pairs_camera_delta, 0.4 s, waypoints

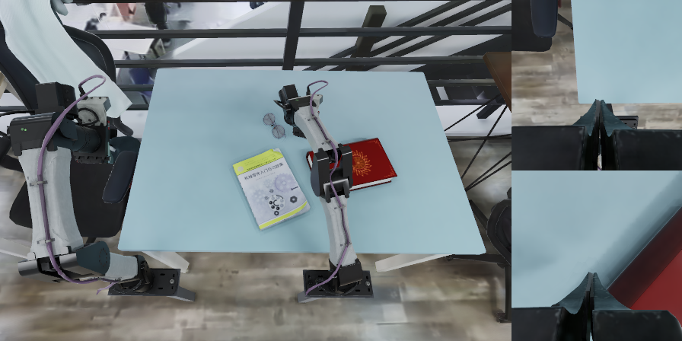R 207 -127 1083, 52 6 85, 81 26 -52, 0. L -380 -32 749, 1 0 100, 100 2 -1, 0. Camera 957, 1 -46 -89

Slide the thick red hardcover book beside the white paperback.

R: position x=+7 y=+16 z=-4 rotation rx=-3.2 ry=+4.3 rz=+0.4 | L: position x=+0 y=+0 z=+0
